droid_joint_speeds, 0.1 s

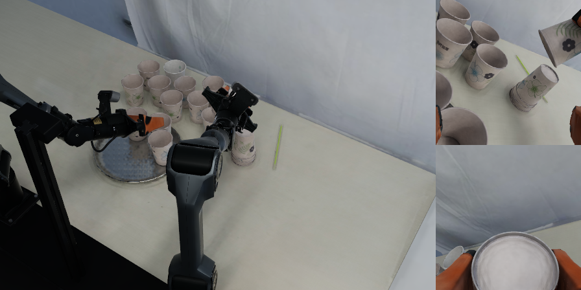R joints 13 99 -56 -2 -25 36, 477 -113 222, 90 34 -26, 16 -83 -54, 55. L joints -50 88 -32 -37 -37 -9, 315 54 182, 85 -41 -32, -20 -82 53, 96. Camera -496 -666 1215, 59 36 -72, 53 -85 0

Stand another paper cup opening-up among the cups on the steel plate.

[0.09, 0.09, 0.11, 0.08, -0.38, 0.57, 0.51, 0.06, 0.18, -0.22, 0.22, -0.12, -0.79, 0.03]
